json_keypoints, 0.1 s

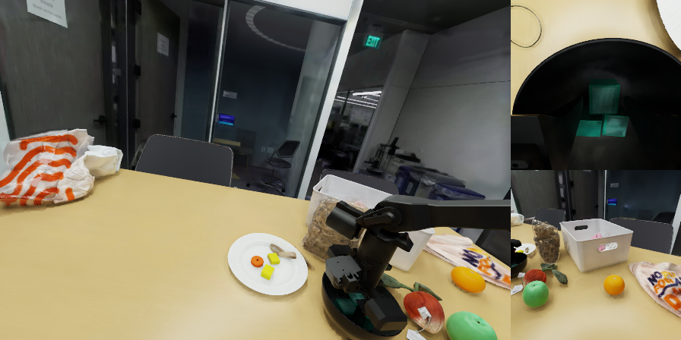R 315 237 44, 2 1 -100, 100 6 2, 51. Camera 7 562 431, 93 -16 -32, -11 -98 19
{"arm": {"points": [312.8, 236.0, 163.7, 280.2, 235.1, 43.0, 350.7, 239.1, 44.6]}}

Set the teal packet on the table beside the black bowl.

{"arm": {"points": [313.4, 236.3, 152.9, 281.2, 235.6, 32.2, 350.5, 239.2, 33.7]}}
